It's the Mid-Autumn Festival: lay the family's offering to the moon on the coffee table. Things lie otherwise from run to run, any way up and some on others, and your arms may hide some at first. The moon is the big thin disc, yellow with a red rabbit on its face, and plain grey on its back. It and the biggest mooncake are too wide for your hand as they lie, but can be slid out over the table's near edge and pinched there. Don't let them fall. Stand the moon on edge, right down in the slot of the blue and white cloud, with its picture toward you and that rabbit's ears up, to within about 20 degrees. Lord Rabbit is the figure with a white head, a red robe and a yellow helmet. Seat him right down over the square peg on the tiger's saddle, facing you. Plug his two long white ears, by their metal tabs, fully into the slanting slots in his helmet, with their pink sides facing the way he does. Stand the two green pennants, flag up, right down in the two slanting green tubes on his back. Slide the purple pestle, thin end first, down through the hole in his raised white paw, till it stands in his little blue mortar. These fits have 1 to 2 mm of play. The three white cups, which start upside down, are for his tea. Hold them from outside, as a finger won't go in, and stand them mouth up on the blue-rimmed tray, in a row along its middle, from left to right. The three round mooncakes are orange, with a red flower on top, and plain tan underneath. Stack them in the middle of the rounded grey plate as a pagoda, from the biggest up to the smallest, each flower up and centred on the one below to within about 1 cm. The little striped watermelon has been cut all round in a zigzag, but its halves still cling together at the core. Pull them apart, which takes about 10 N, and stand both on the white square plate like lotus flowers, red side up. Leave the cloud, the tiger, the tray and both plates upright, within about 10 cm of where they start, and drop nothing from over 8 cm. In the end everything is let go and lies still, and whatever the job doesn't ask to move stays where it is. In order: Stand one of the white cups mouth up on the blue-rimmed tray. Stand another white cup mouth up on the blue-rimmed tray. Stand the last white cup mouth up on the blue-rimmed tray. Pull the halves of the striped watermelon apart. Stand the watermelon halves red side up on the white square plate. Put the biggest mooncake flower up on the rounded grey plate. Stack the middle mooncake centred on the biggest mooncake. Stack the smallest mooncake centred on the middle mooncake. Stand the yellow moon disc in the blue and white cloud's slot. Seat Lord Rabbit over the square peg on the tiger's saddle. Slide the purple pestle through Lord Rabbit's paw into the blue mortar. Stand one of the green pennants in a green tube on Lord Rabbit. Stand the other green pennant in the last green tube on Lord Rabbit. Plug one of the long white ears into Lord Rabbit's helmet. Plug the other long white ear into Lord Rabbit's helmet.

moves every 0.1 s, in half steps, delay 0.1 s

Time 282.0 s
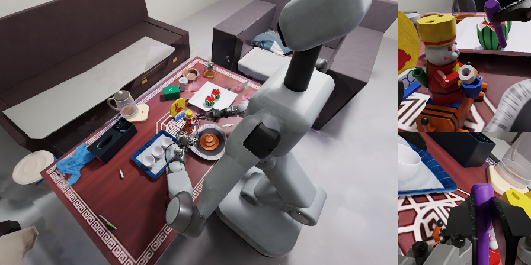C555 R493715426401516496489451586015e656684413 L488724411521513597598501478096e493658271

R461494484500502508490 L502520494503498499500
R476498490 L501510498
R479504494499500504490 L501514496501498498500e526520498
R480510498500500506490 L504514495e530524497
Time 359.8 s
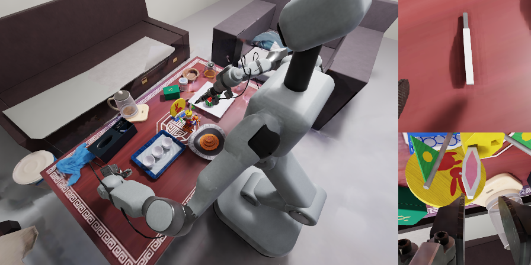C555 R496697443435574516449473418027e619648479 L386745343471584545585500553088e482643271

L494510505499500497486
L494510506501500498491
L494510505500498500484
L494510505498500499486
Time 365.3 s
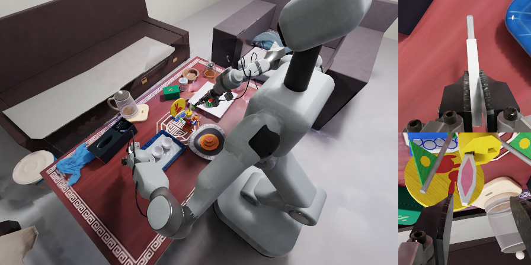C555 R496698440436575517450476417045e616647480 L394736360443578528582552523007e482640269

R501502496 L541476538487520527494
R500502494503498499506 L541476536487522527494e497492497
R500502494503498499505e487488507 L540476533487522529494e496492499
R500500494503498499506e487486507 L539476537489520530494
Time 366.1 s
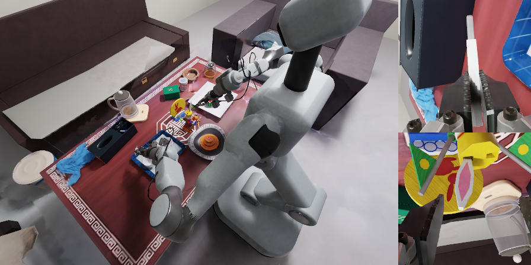C555 R497699439437575519451480415058e613646480 L408725373422552536552585489007e483640268

R500500492503498499505e488488505 L542484534492522527494
R500500492503498499507e486486506 L538480533492522527494
R500500494502498501505 L538484533492522527494
R500502492502498501508 L536482532493524529494
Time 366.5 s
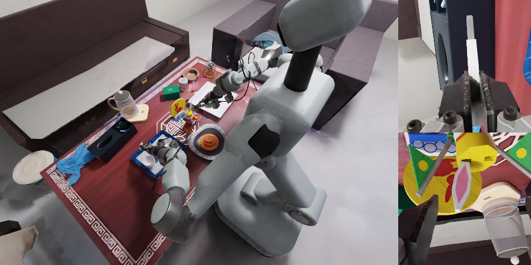C555 R497699438437575519452482414066e611644481 L415720380420538546530592476007e484642268

R500502492503500499505 L537484528492522527494
R500502492503500499507e482490505 L534486525492522527494e524526491
R499502491503498499505e484484505 L530484526496520528494
R500502494503498499508 L531484528496522528494
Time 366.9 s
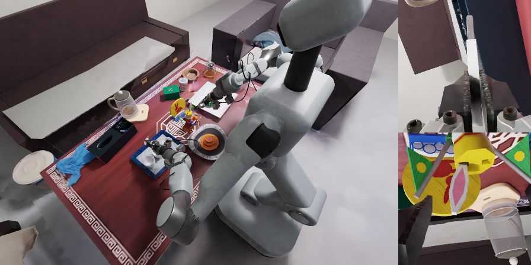C555 R497699437438575520452483414074e609644481 L422716386422523559504595468007e487645267

R500502492503498499506 L533486529494524527494
R502502494503498499508 L531484528494524527494
R500500492503498499505 L530482530494526525494e510510495
R500500494503498499507e482484505 L530482530494526525494e514512494
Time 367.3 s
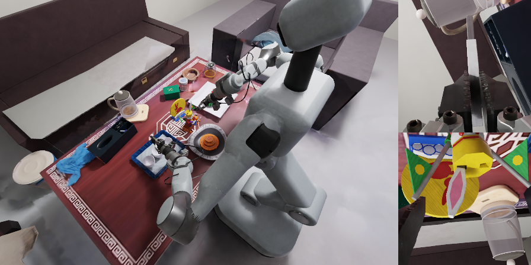C555 R497700436438576521452485413083e607643482 L430713393432511572478591466007e487646267

R499500491503498499505e481480507 L526484525496522526494
R500500494504498499507 L527484529496524526494
R500500492503498499505 L530486530494526525494
R500500492503498499508 L529482530494528527494e504506499
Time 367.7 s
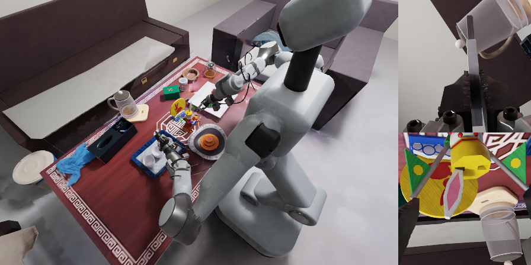C555 R497700434439576522453487413090e604640482 L437710399445502584455584468007e488647267

R500500494503498499506e482484505 L529482530494528527494e509510499
R500502492503498499508e481478507 L523482528496524526494
R500500494503498499505 L527482529497526524494
R500502492 L528484532495526524494
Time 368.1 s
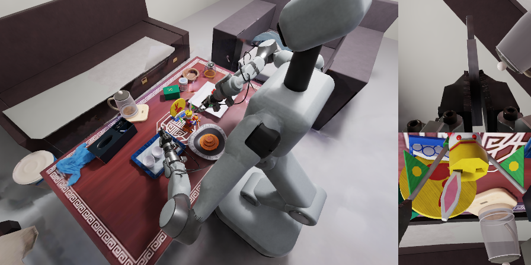C555 R497700433439576522454489412099e601638483 L445707405464497593434572477007e488648268

R500502494503500499500 L526484531494526525494
R500502492504498499500e479482502 L528482532494528525494e498506506
R500502492e478476504 L526484531494528525494e498508506
R500500494 L524480530494526525494
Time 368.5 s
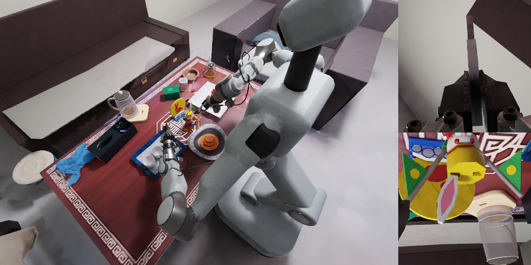C555 R498701432440576523454491412099e598637483 L453705411485498599419557489007e486647270

R500500492503498499500 L526482531492526525494
R500502492 L527480534494528525494
R501502490503498499500e475480501 L530482532492528525494
R500502492505498497500e472472502 L529484534493526523494
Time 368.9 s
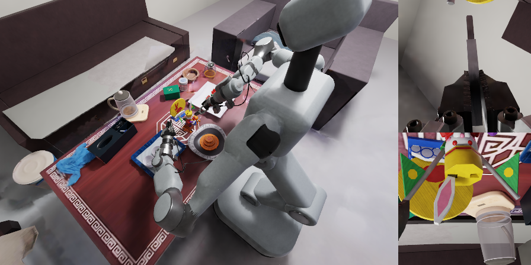C555 R498701430440576524455492411099e596635483 L459703417505504600409541503007e483647273

R500498494 L533480535493528523494
R500500494 L533484535490528524494
R502502494503500499500 L529480536492528525494
R500502492e475472501 L532480537492528525494e483504528
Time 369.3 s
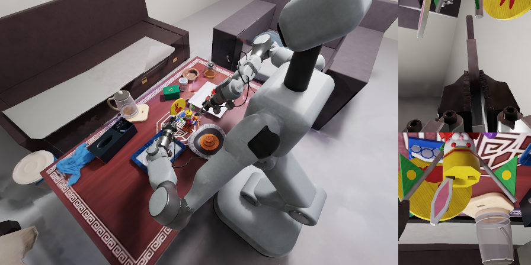C555 R498701429441576525455495411099e592631483 L467702423525513596406526521007e479646277

R500502492503498499500e472464502 L532482537490526524494
R499500497504496499500 L532476539490526524494
R500502494504498499500 L534476540490528524494
R500502494e474478496 L536480538490526524494
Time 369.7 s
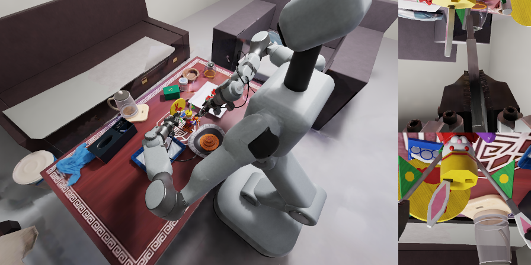C555 R498702428441576526456497410099e588627483 L474701429539528588408512538007e475645284

R500502494503498499500e473468498 L532482533492522520494
R498500499 L526484525493516515494
R499500497 L517496520495510509494
R499500497 L514506517498508508494
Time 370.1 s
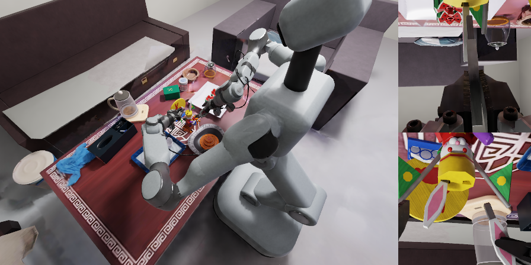C555 R499702427441576526457498410099e584623483 L479699434546538581412504548007e472645290

Re476466497 L510510514498506506494
R499500497e471456497 L507506511499504504494
R497498501 L508504509499504504494
R500500500503498499500 L508504509499504504494
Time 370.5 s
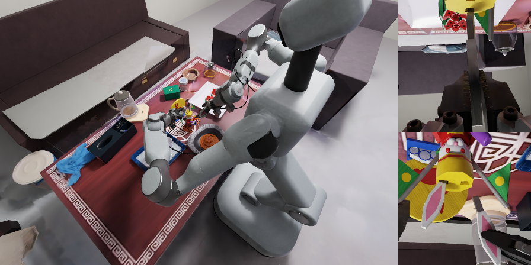C555 R499702427441576526457498410099e581618482 L481702435547541578414502551007e471645293

Re480468496 L505504510499504504494
Re475458494 L505504510
L504502508497502501494
L503500505
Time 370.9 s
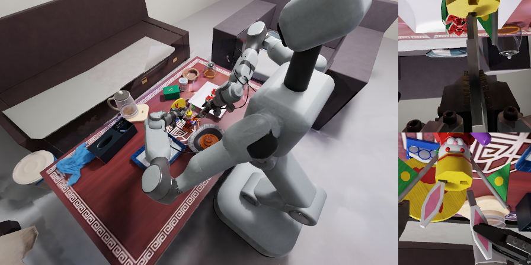C555 R498702427441576527458499409099e580615482 L483704436548543577415501552007e470646294

Re487482496 L501496504
Re487482496 L499496502
L499496502
L499496504
